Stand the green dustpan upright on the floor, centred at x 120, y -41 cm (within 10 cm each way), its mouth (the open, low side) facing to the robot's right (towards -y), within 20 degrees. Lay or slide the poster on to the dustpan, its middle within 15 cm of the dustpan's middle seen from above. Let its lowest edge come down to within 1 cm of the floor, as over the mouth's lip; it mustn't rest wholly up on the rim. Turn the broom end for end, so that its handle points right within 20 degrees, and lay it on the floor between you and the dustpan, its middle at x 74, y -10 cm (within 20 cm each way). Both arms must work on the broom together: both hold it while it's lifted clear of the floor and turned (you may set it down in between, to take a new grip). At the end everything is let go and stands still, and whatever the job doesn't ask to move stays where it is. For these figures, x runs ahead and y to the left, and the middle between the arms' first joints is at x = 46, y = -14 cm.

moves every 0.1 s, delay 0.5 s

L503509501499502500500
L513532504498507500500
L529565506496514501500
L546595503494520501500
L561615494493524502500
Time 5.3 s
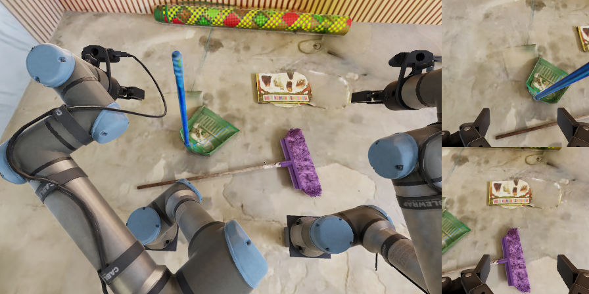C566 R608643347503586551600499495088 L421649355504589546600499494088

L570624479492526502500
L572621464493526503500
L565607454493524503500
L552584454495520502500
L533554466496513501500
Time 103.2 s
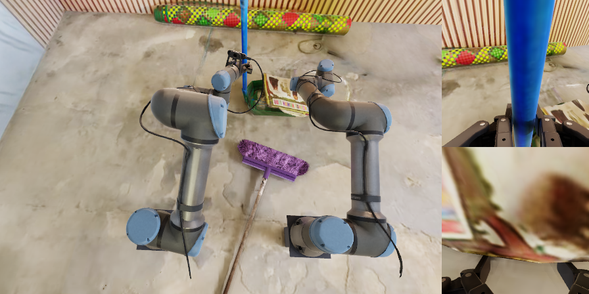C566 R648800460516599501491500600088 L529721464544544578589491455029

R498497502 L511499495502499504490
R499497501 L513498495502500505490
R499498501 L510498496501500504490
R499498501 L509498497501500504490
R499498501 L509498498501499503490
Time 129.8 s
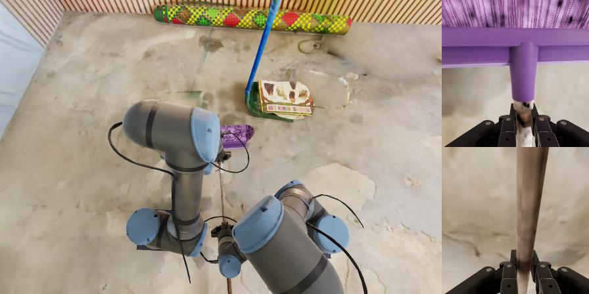C566 R501783269496587549400499493020 L495781348515599500599485507020

R495500508500496500490 L484499506500496500490
R495500507500496500490 L484500505500496500490
R495500508500496500490 L484500505500496500490
R495500508500496500490 L484500505500496500490
R495500508500496500490 L484499506500496500490
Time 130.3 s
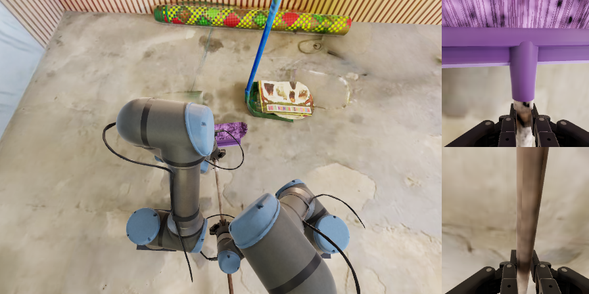C566 R498783272493587548401499487020 L488781351515599501598485512020

R495500508500496500490 L484499505500496500490
R495500508501496500490 L484499506500496500490
R495501508500496500490 L484500505500496500490
R495501509500496500490 L484500505500496500490
R495500509500496500490 L484500505501496500490
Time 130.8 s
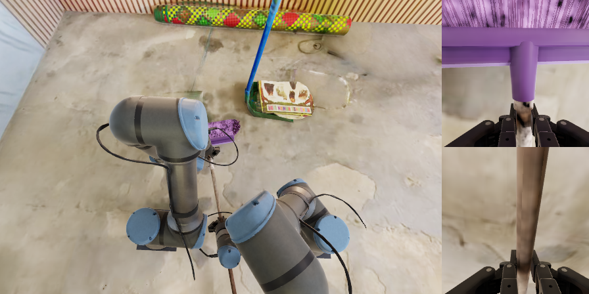C566 R496783276490587548402499481020 L481781354515599502597485518020

R496500509500496500490 L484500505500496499490
R496500509500496500490 L484500505500496499490
R496501509500496500490 L484500505500496500490
R496500509500496500490 L484499505500496500490
R496500509500495500490 L484499505500496500490
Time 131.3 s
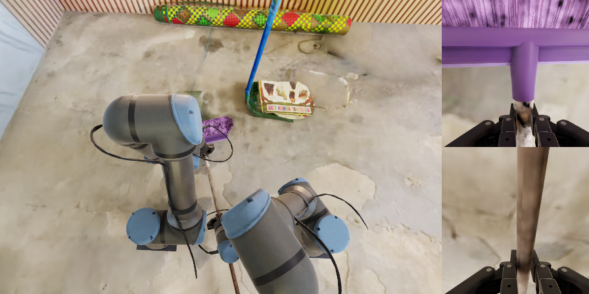C566 R494783279487587547403499475020 L474781356514599503596485524020

R496500510500495499490 L483500505500495500490
R496500510501495499490 L484500506501495500490
R496500510500496500490 L484500505500495500490
R496500510500496500490 L484500505500496500490
R496501510500496500490 L484500505500496500490
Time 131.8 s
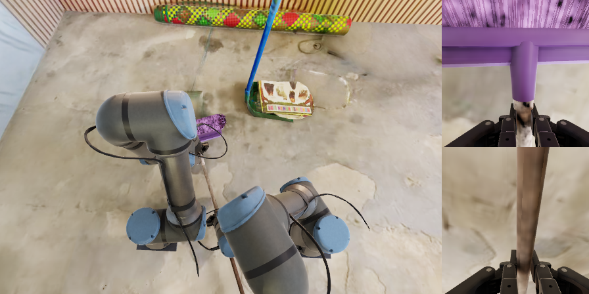C566 R492783283484587546405499469020 L467781359515599504594485530020

R496501510500495500490 L484499505500496500490
R495500510500495500490 L484500505500495500490
R496500511500495500490 L484500505500495500490
R495500511500496500490 L484500505500495500490
R495500511500496500490 L483500505500496500490
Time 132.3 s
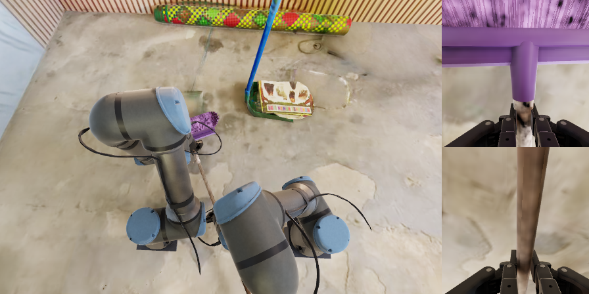C566 R490783288481587545407499462020 L460781361514599505592485537020

R495500511500496500490 L484500505500496500490
R495500511500495500490 L484500505500496500490
R495501511500495500490 L484500505500495500490
R495500511500496500490 L484500504500495500490
R495500511500496500490 L484500504500495500490
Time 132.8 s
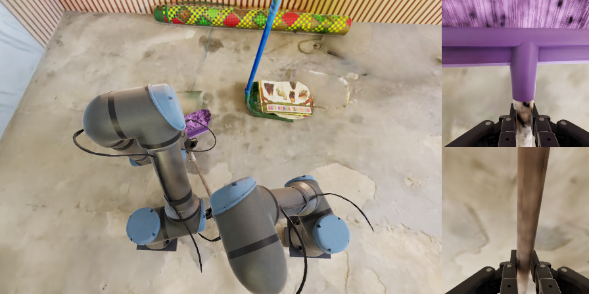C566 R488783293477587544410499455020 L453781364514599506589485544020

R495500512500496500490 L484500505500496500490
R494500512500495500490 L483500505500496500490
R494500512500495499490 L483500505500495500490
R494500512500495500490 L484500505500495500490
R494500512500496500490 L484500505500495500490
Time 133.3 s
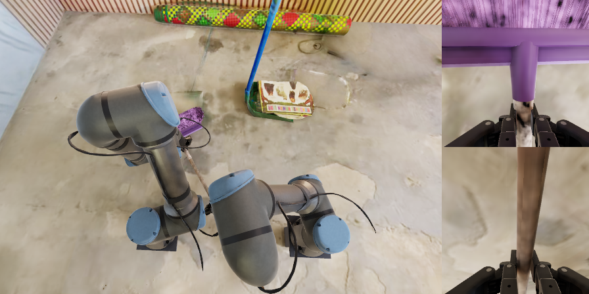C566 R486783298474587542414499449020 L446781366513599507586485550020

R494500512499496500490 L484500505500496500490
R494500512499496500490 L484499505500496500490
R495500513500495500490 L484499505500495500490
R494499514500495500490 L484499504500495500490
R494500514500495500490 L483500505500494500490
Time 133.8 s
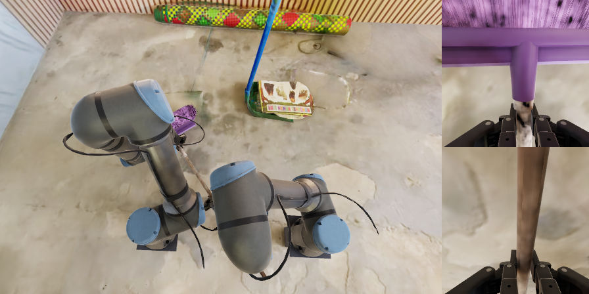C566 R484783303472587540418499443020 L439781369513599508582485556020

R494500514500495500490 L483500505500495500490
R494499514500495500490 L484500504500494500490
R495500514500494500490 L484499504500495500490
R495500514500494500490 L484500504500495500490
R494499514500495500490 L484500504500495500490
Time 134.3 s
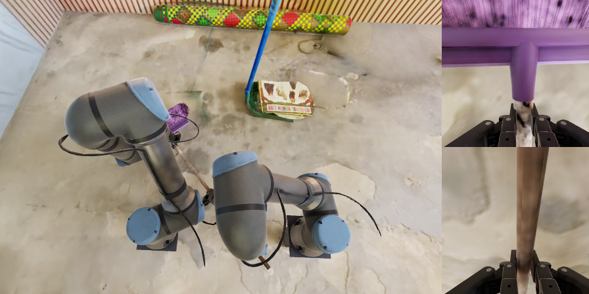C566 R481783309469587538422499438020 L432780371512599509578485561019

R495499515500495500490 L484500504500494500490
R496499516500494500490 L484500504500494500490
R496499516500493500490 L484500503500494500490
R496500516500494500490 L484500503500494500490
R496500516499494500490 L485499502500494500490
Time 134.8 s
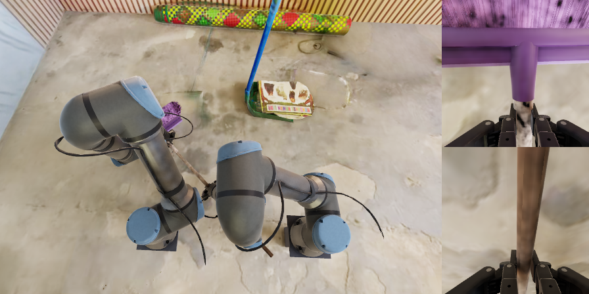C566 R479783315466587535428499431020 L425780373511599510572485567020

R496500516500494500490 L485500503500493500490
R496500516500494500490 L485500503500493500490
R496499513500495500490 L488500502500495500490
R498500513499495500490 L489499501500495500490
R500500513500494500490 L490499499500494500490
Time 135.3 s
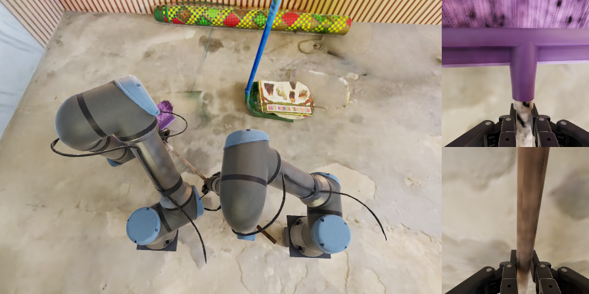C566 R477783322463587532434499425020 L418780375510599511566485574019

R500499516500493500490 L489499499500492500490
R500499517500492500490 L489500499500492500490
R500500517500492500490 L489500499500493500490
R500499516500492500490 L489500498500493500490
R500499511500495500490 L492499499500495500490
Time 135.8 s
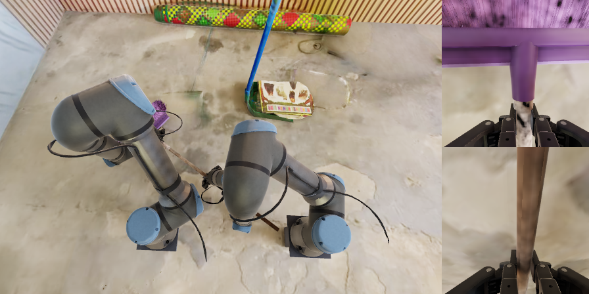C566 R476783329460587528441499419020 L413780376509599512559485579020

R501500511500495500490 L494499498500494500490
R502500512500494500490 L494499497500494500490
R502500516500492500490 L493499496500492500490
R502500516500492500490 L493499495500492500490
R502499517500492500490 L493499496501491500490
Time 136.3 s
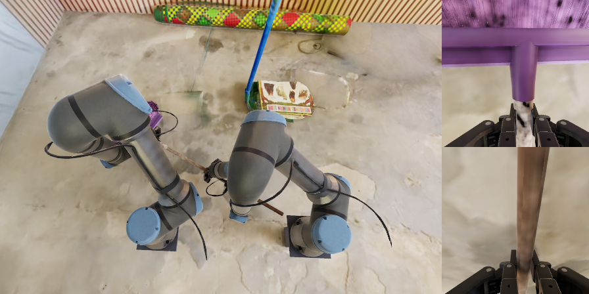C566 R477782336457587524451499413020 L408780376508599513550485586020

R502499515500492500490 L494499496501492500490
R502501515500492500490 L495501496500493500490
R502502514500492500490 L496502495500493500490
R502503516500492500490 L495503494500492500490
R502504516499492500490 L496504493500492500490
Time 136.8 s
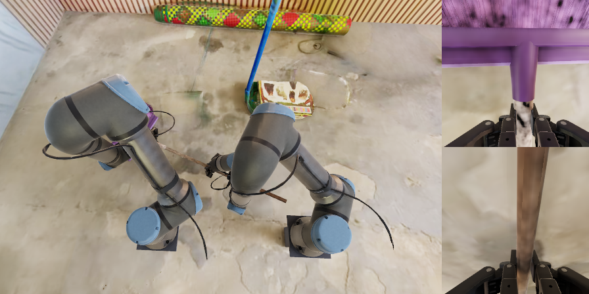C566 R478782342455587519460499408020 L405780374507599513540485590019

R502504515499493500490 L497504494500492500490
R502504514500493500490 L497504494500493500490
R502506510500495500490 L498506495500494500490
R501508508500496500490 L499508496500496500490
R501510505500497500490 L500510497500497500490
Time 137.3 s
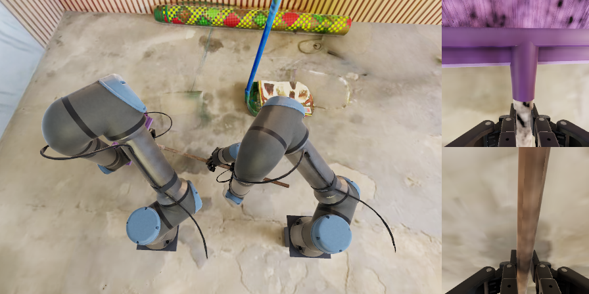C566 R479783349453587513472499404020 L403780372505599514529485595019

R501509505 L499509497500497500490
R501508505500497500490 L499508497
R501507505 L499507498500498500490
R501507504 L500506498
R501507503500498500490 L500506498500498500490
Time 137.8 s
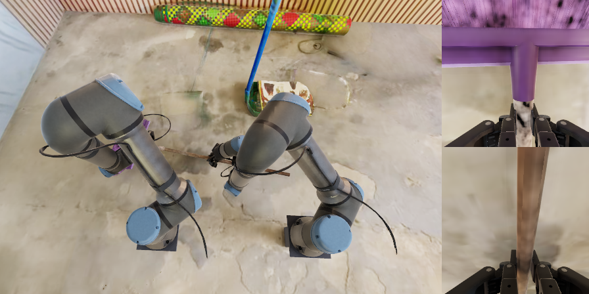C566 R480786354452587509480499402020 L402783370503599515520485597019

R500506503 L499505498
R500505503 L499505498500498500490
R500504502 L499504499
R501504502500499500490 L500504499500498500490
R501503502 L500503499
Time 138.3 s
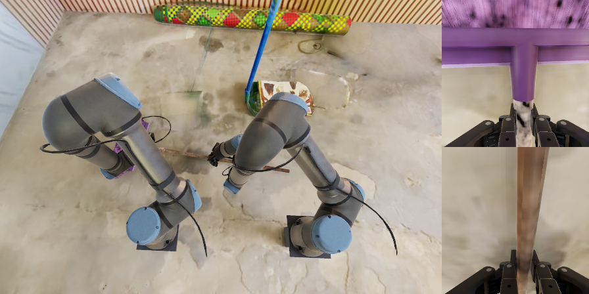C566 R480789356452587507483499401020 L402786370503599515517485597019

R500503501 L500503499
R500503500 L500502500
R500504499 L500503500
R500503499 L500503500
R500503499 L500503500
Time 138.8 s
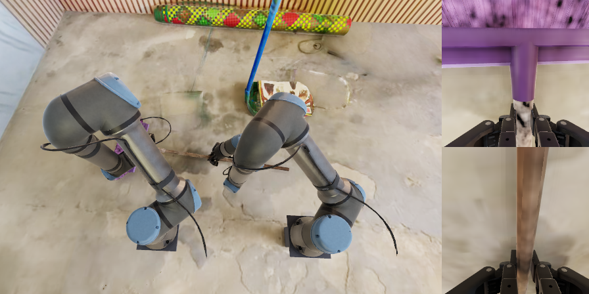C566 R480791357451587507485499401020 L402788369503599515515485598019

R500503499 L499502501
R499503499 L499502501
R499503499 L499502501
R500503499 L499503501
R500503499 L500503501
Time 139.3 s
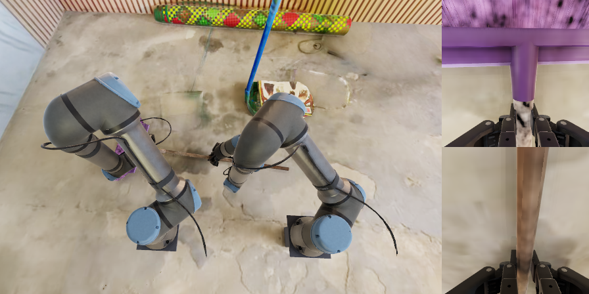C566 R480792357451587507486499401020 L402790369503599515514485598019

R500504499 L500503501
R500503499 L499502500
R500502499
hold
hold
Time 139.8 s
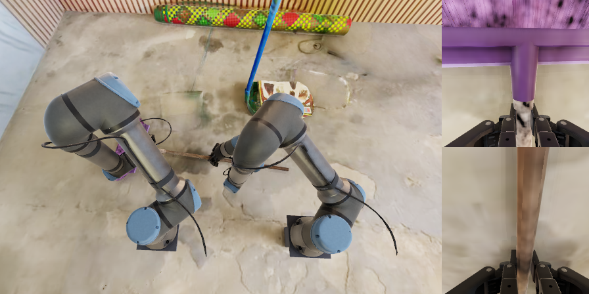C566 R480793357451587507486500401020 L402791369503599515514485598019

hold
R500501500499500500539 L500499500500501500539
R500501500499501500539 L500499501500501500539
R500501500500501500539 L500499501500501500539
R500499501500500500529 L500500500500500500530
R499499500500500500517 L501500499500500500519
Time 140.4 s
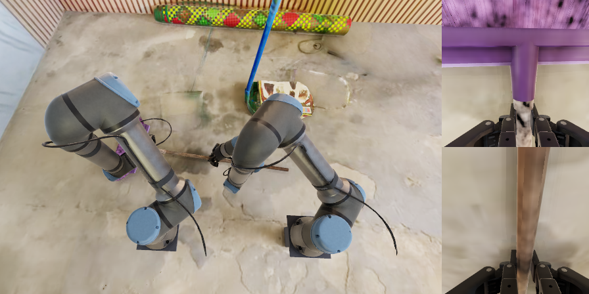C566 R480794357451587507486500401020 L402792369503599515514485598019

R499499501500500500506 L501500499500500500507
R498498502
R499498501
hold
hold
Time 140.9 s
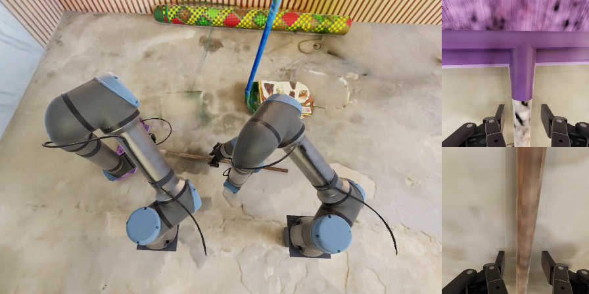C566 R480794357452587506485499401055 L402791369503599515515485598055

R499498501
R499498501
R499499501
R499493501500500500507 L500494500500500500507
R499487501500500500507 L500488501500500500507
R500482500500500500507 L499483501500500500507
R500483500 L500483501
R500483500 L500483500
R500486500 L500485500
R500486500500500500522 L499485500500500500522
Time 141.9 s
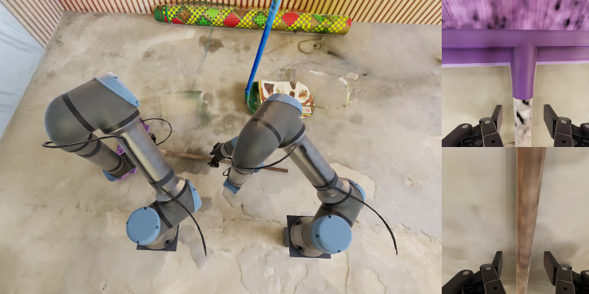C566 R480793357452587506485499401061 L402790369503599515515485598061

R500486500500500500522 L499485500500500500522
R500483501500500500522 L499483501500500500522
R500483500500500500510 L500483501500500500511
R500483500 L500483501
R500485500 L499485501
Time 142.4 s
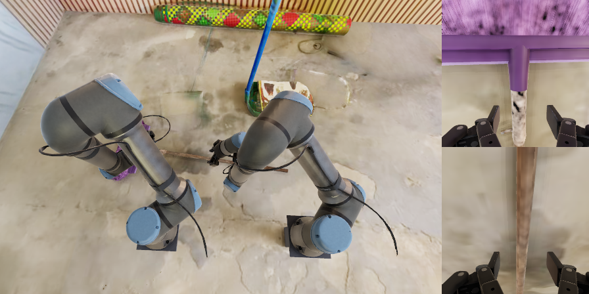C566 R480786357451587507485499401065 L402783369503599515515485598065

R500485500 L499485500
R500485500 L499485500
R500483500 L500483500
R500483500 L500483500
R500483500 L499482501
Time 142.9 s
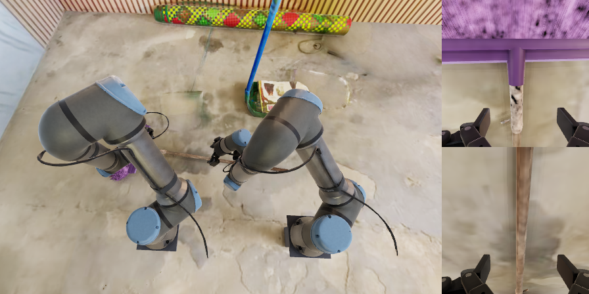C566 R480779357451587507485499401087 L402776369503599514515485598087

R500486500 L499485501
R500492500 L499491501
R500497500 L499497501
hold
hold
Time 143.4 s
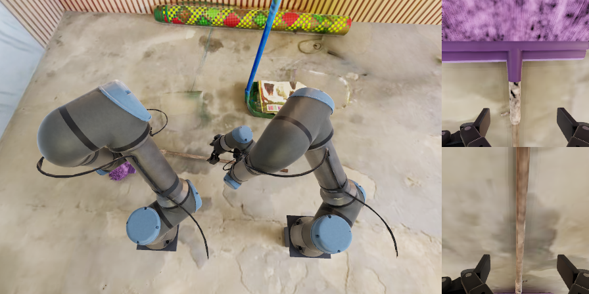C566 R480772357451587507485499401087 L402769369503599514515485598087

hold
hold
hold
hold
hold
